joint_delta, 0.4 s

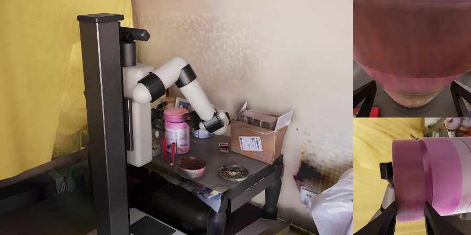R joints -22 23 -36 -80 104 56 -15, 444 73 203, 8 99 -14, -1 -14 -99, 32. L joints -4 48 -12 -87 16 -13 -74, 445 200 119, 10 -86 -50, -99 -12 0, 90. Camera -1063 -1122 905, 72 60 -34, 64 -77 0

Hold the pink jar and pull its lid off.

R498509499482525493517468 L500500500500500500500499
